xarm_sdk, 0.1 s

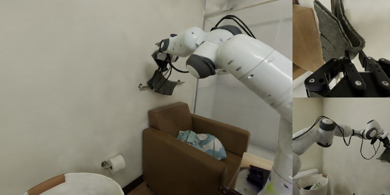R 798 -415 421, 62 -42 -66, 70 -8 71, 27. Camera 131 530 458, 64 -73 -24, -75 -66 1
arm.set_servo_cartesian([798.3, -415.0, 420.8, 133.1, 13.8, 68.8])
arm.set_gripper_position(257)

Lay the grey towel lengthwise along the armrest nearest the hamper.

arm.set_servo_cartesian([801.1, -418.1, 420.0, 132.8, 13.8, 68.7])
arm.set_gripper_position(5)
